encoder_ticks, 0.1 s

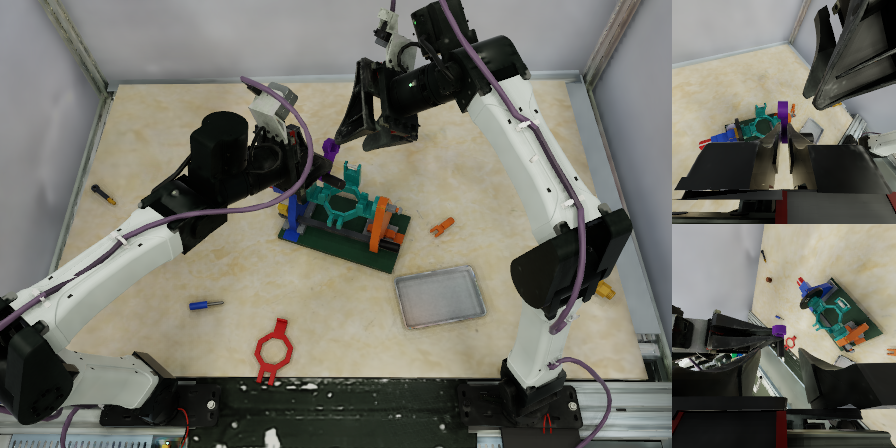R joints 25 105 120 -66 -37 23, 336 -35 318, 19 76 -62, 32 -65 -69, 60. L joints -36 76 63 -4 11 -18, 320 15 280, 64 -72 -28, -62 -69 36, 10. Camera -167 -35 953, 49 4 -87, 1 -100 -4
2328,3248,3417,1294,1631,2311,60,1634,2910,2763,2003,2176,1842,10

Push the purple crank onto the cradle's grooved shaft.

2345,3265,3423,1314,1650,2319,49,1634,2910,2763,2003,2176,1842,0
